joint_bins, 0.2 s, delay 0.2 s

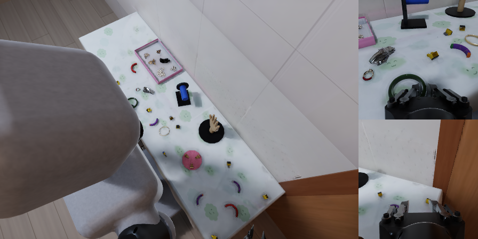R joints -119 59 83 115 30 -19 -50, 297 -438 239, 75 32 -58, 39 -92 0, 41. L joints -53 39 143 -87 -37 -30 21, 164 424 10, 71 -36 -61, -46 -89 -1, 19. Camera 107 -174 1105, 21 31 -93, 83 -56 0

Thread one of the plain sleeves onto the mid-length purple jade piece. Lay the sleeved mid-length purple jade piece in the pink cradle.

128 128 128 128 128 128 128 115 141 127 119 125 125 123 130 56
